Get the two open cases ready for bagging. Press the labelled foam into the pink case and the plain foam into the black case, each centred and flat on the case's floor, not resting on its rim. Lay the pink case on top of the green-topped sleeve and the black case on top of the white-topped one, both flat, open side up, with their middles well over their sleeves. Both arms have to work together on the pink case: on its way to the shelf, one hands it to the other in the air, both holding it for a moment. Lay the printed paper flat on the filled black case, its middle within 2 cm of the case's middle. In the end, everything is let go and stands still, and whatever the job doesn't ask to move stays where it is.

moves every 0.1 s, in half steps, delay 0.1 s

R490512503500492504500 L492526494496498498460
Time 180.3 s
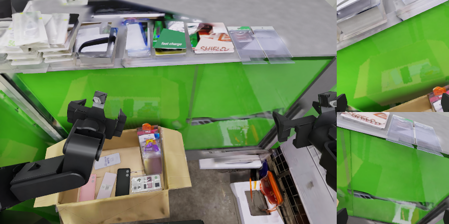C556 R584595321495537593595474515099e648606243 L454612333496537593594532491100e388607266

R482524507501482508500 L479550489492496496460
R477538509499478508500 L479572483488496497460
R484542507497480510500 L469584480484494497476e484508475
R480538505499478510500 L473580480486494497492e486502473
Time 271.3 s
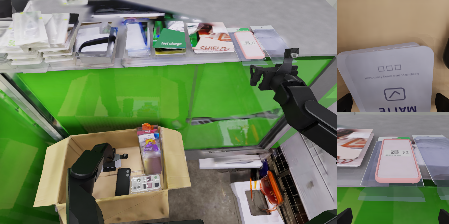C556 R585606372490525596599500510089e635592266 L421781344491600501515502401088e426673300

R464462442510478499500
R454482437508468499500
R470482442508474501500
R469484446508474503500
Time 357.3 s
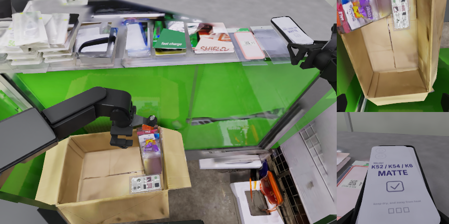C556 R613593389481519596598500519077e632588266 L467649326494600499501499400099e416580278

R509562555496512500500e483520553
R509562543496508502500
R508554529494506500500
R503542520
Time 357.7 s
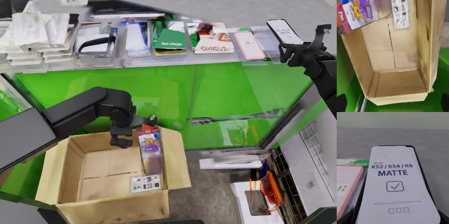C556 R614601399489520597599500512077e628590275 L467649326494600499501499400099e416580278

R503544514
R507546514
R505542512
R505540508e507522510
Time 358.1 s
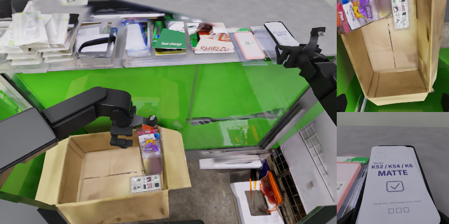C556 R614605400489520597599500512077e627591276 L467649326494600499501499400099e416580278

R504536506e509522509
R506540504
R508542503
R510538501
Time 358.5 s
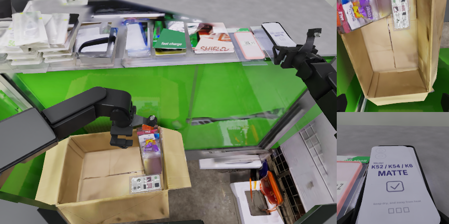C556 R612606401488520597599500512077e627592278 L467649326494600499501499400099e416580278

R510534501
R510532501
R510532501
R510532501
R510532501
R510532501
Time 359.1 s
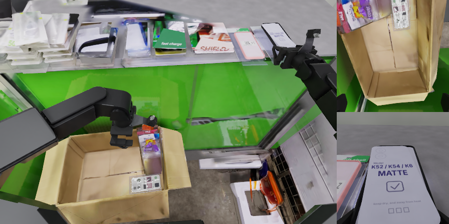C556 R613607402488520597599500512077e627593278 L467649326494600499501499400099e416580278

R508526499
R506514496
R500506498
R500504500
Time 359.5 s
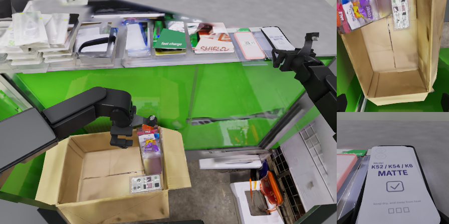C556 R614610402489521597599500511077e628594278 L467649326494600499501499400099e416580278

R500504500
R502504500
hold
hold
R502504500
hold
R500504500
R500504500
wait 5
R500502500500500500514
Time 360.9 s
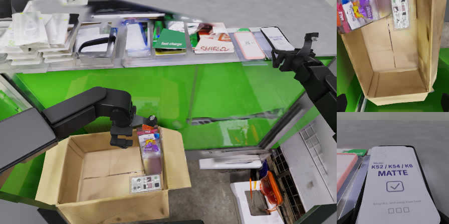C556 R614610402489522597599500511077e628594278 L467649326494600499501499400100e416580278

R500500500500500500514
R500502500500500500510
hold
hold
